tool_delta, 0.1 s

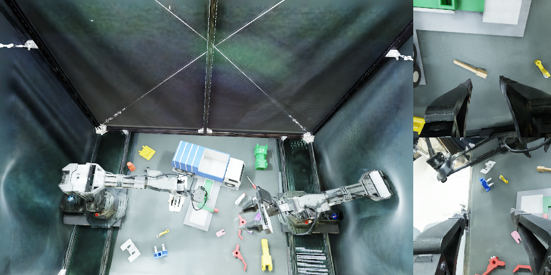R 161 976 132, -91 37 -19, 1 47 88, 54. L -87 1115 247, 8 100 -1, -17 1 -99, 36. Camera 1257, 3 90 44, 100 -3 0

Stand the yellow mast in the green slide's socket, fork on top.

R492486502500492506499 L465518490500502496499
